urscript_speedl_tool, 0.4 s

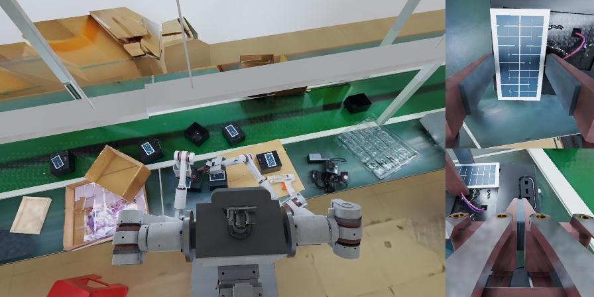R -161 1331 627, -77 63 10, 14 0 99, 0. L -238 1339 561, 0 100 0, 100 0 -4, 52. Camera 1423, -1 86 50, 100 2 0

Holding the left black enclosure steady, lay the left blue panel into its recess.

speedl(in_tool([0.000, 0.000, 0.000, 0.00, 0.00, 0.00]), a=5) # right
rq_move(255) # right
speedl(in_tool([0.004, -0.001, -0.005, 0.00, 0.01, 0.03]), a=5) # left
rq_move(107) # left
